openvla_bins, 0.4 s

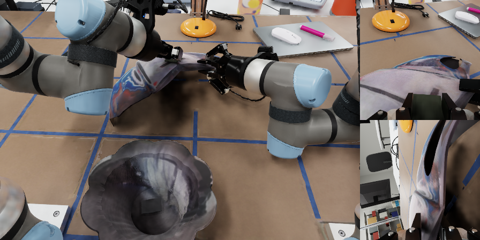R 63 -152 677, -61 -28 74, 14 88 45, 22. L -19 -175 656, 47 -4 88, 85 28 -44, 38. Camera 481, -1 -68 -73

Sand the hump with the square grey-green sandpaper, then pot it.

128 128 128 128 128 128 1 131 130 125 130 126 130 1
